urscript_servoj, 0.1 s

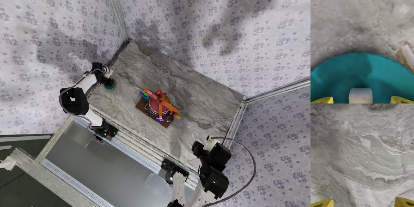R joints -2 65 81 -83 -2 -4, 222 -307 252, 38 1 -92, 3 -100 0, 43. L joints 30 105 64 -36 6 23, 320 480 20, 24 3 -97, 14 -99 1, 40. Camera 168 -44 942, 20 11 -97, 50 -87 0
servoj([-0.0430, 1.1378, 1.4096, -1.4485, -0.0343, -0.0670]) # right
rq_move(136) # right
servoj([0.5221, 1.8252, 1.1148, -0.6326, 0.1063, 0.4037]) # left
rq_move(147) # left

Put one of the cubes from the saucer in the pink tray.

servoj([-0.0431, 1.1367, 1.4075, -1.4438, -0.0341, -0.0675]) # right
rq_move(134) # right
servoj([0.5213, 1.8328, 1.1112, -0.6127, 0.1106, 0.4169]) # left
rq_move(146) # left
